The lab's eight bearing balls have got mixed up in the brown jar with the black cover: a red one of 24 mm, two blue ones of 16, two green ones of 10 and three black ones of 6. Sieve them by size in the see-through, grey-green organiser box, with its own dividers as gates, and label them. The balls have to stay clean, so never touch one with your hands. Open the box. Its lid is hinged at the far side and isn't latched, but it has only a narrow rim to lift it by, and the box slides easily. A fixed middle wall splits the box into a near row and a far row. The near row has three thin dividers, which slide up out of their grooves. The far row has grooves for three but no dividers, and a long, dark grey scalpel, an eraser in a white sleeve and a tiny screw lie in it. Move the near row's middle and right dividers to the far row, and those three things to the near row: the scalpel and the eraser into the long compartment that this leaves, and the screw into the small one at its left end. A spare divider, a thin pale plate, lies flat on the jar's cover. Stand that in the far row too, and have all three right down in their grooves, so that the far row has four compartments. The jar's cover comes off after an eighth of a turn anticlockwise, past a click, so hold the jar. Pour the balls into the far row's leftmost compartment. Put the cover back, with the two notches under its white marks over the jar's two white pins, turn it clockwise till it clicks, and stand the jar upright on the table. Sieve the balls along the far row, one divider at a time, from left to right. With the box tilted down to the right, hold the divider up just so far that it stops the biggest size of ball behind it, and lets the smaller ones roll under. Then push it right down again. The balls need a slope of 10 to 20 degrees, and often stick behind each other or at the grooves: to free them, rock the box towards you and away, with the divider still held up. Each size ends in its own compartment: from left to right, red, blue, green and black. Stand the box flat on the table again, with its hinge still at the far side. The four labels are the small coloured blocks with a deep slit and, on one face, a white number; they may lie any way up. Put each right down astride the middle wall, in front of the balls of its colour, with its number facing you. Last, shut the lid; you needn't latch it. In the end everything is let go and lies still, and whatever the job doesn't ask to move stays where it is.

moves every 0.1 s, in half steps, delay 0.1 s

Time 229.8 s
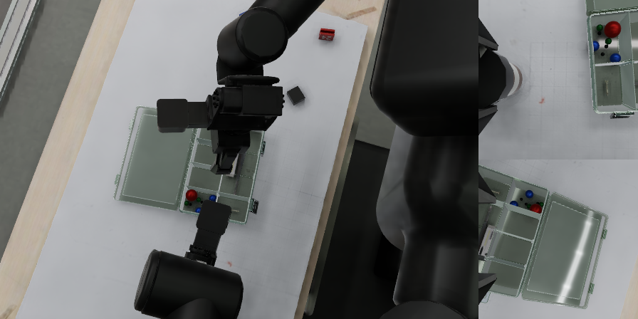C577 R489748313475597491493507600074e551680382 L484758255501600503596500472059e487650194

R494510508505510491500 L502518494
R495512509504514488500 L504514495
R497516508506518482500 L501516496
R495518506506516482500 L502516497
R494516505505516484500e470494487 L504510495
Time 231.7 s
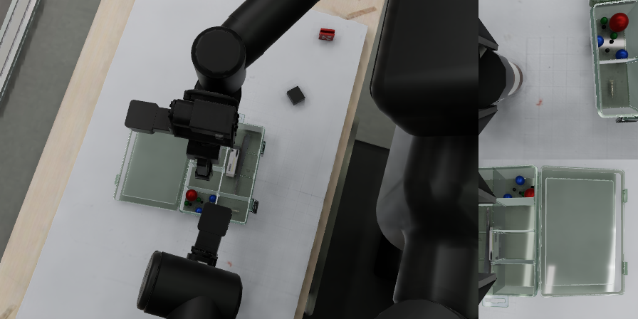C577 R487753313500600499520501598074e542681373 L484763254501600502596500472059e487652195

R501502506
R501502506503500500460 L500500500500500500514
R501502506503500500460 L500500500500500500509
R501502506503500500460 L500500500500500500507
R502502504500500500471
R500502503500500500483
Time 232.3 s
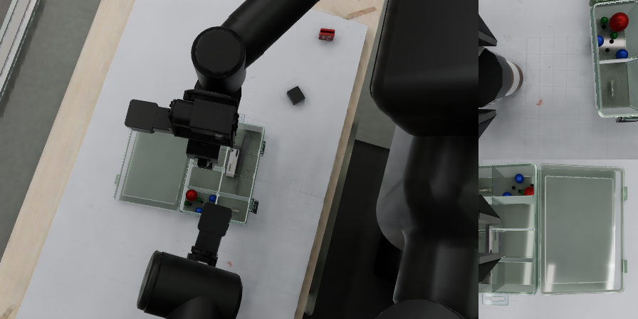C577 R487753313500600500520500598028e542681373 L484763254501600502596500472067e487652195

R501504506501500498492
R501504506
R502502504
R500502503
R500502503
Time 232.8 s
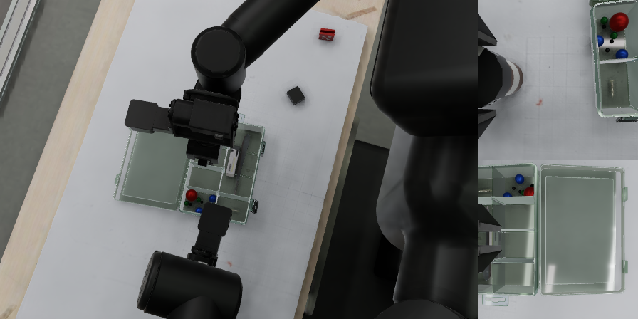C577 R487753313500600499520500598016e542681373 L484763254501600502596500472067e487652195

R502502504 L498470499
R501502506 L498440499
R501502506 L494444505
R501502506e486486515 L502470517500484503500
R501502506e484482518 L516488525500468500500
R498502509 L526492535503464500500
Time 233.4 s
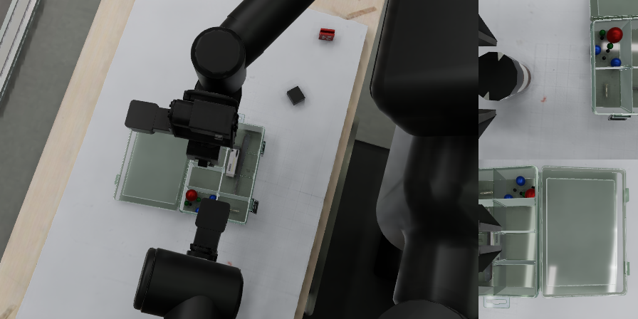C577 R487753313500600499520501598016e541680374 L485754255500600501598500481067e488651193

R501502506 L523494535503462500500
R502502504 L524496534504462501500
R502502504e487486513 L520496533504462501500e525540510
R501502506e483482515 L520500530506462502500e519526505
R498502509 L508502529508462506500
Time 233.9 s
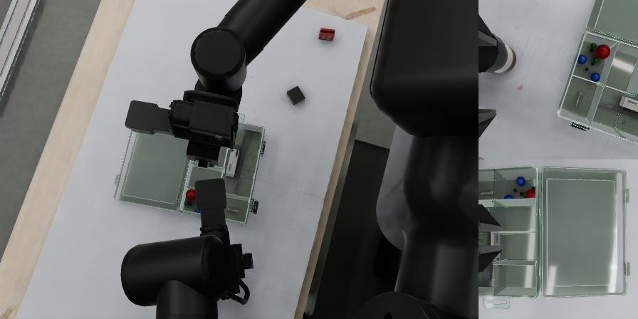C577 R487753313500600499520501598016e538677376 L492752263498600503599502515067e495663195

R500502507 L512504524511464506500
R501504506 L510506523513464510500
R501502506e489486511 L508506519511466511500
R502502507e485482513 L511508519514468511500
R500502510 L507508520516468512500
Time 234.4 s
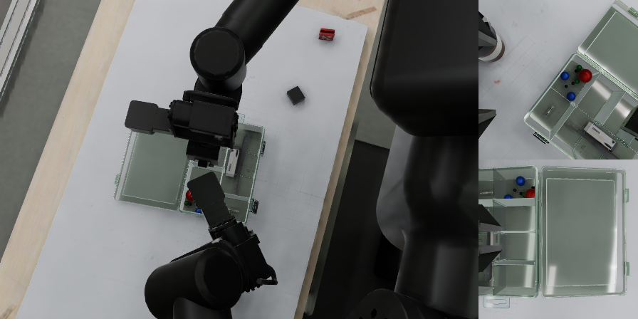C577 R487753313500600499520501598016e536675377 L493753269486598512588508546067e503668192

R501504506 L508510516515468514500
R501504506 L505510516515470514500
R501502506 L506510515515470514500e531510489
R501502506e485484509 L503510515515470517500
R501502506e484482511 L508512516513472515500
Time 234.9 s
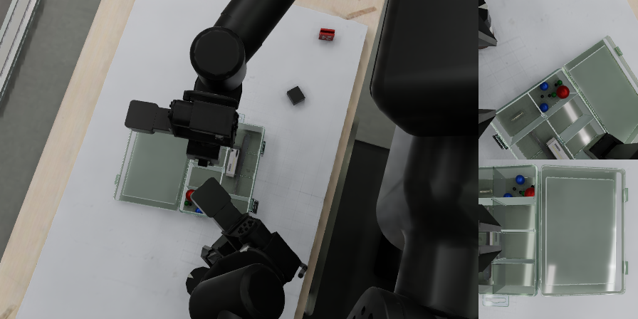C577 R487753313500600499520501598016e535674378 L492755275466592519570511571067e512671189

R497502510 L509512517515472514500
R500502507 L507514518516472515500
R501502506 L508516516516470515500
R501504506 L511514516515470514500
R493514482e477492485 L509514515513474513500
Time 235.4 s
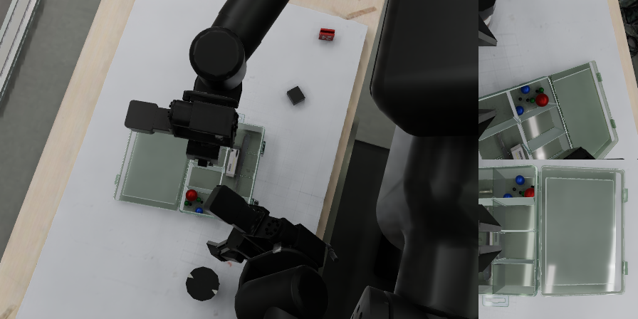C577 R487753313500600499520501598016e533672378 L492757279446582520546509588067e523677190

R487522465e468496466 L507512513513478510500
R485520463 L505510509510482507500
R492514484 L504508505505490504500
R495512486 L501506506504492505500
R492514484503502500500 L498504506505490506500
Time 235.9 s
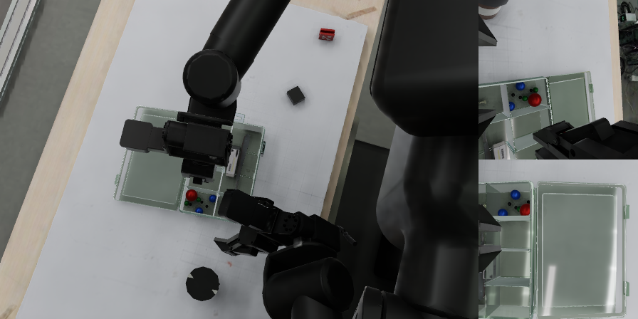C577 R484757306500600499520500598016e528672372 L493759282437576517531504595067e530682194

R495514481e481494478 L502506507505490504500
R498512486e482492484 L500504503503492502500
R495508494 L498502503503492502500
R495508494 L498502503502494504500
R496510492 L499502504504494505500
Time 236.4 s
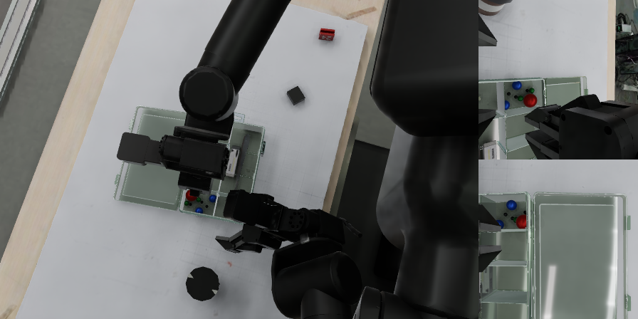C577 R483759301500600500520500598016e525672368 L493760283433573515524502597067e534684197

R496510492 L498504503503494502500
R496508495 L500504503502494501500
R500506500
R500504503
R502504504
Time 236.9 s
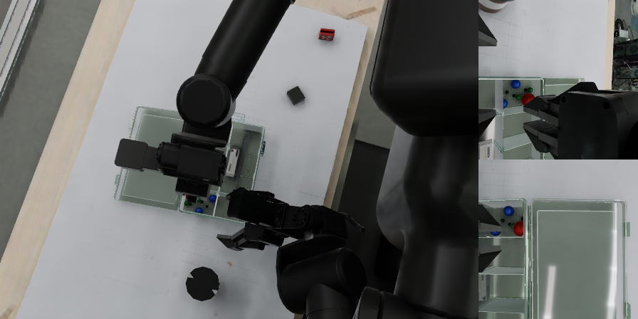C577 R482760299500600500521500598016e524672365 L493760284431571514520501598067e535686199

R502504504
R502504504
R502504504
R502504504
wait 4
R500514497 L499510502500500500460
R499528494 L499522504500500500460
R504520495 L502516504500500500464
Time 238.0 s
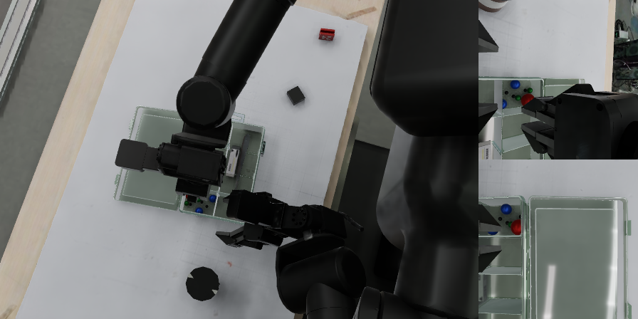C577 R482762299500600500521500598016e524672364 L493761284431571513520501598046e536686200

R502512497 L502516501500500500483
R498512499 L502520501501502498493
R501514498 L502522501
R501508498 L500512500
R501506498 L500510500
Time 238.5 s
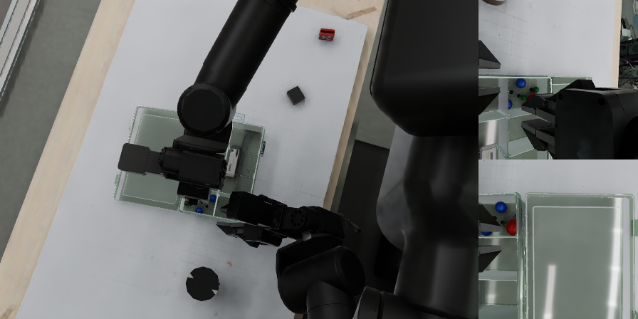C577 R482766299500600501521499598016e524673362 L493766284431571514520500598020e536687202

R498506499 L500512500
R500508500 L500514500
R501508498 L502514501
R501508498 L502514501
R500504497 L500508500
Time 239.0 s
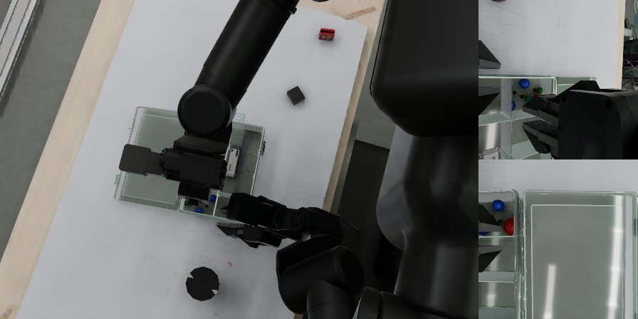C577 R482768299500600501521499598016e524673361 L493769284431571514520500598020e537688203

hold
hold
hold
R501500498499498502484 L500500500500500500479
R500500500499498502484 L500500500500500500479
